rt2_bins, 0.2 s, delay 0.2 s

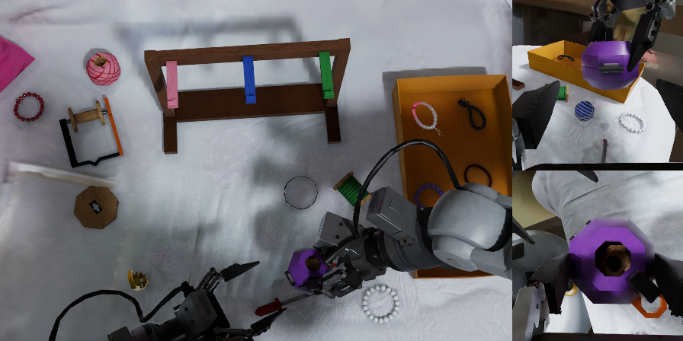R 344 -27 181, -6 59 -80, 94 -24 -25, 64. L 312 31 183, 53 -85 -7, -84 -53 12, 83. Camera 146 40 1229, 32 2 -95, 7 -100 0

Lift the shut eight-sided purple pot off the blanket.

0 128 128 128 128 128 128 195 128 129 128 128 128 128 41
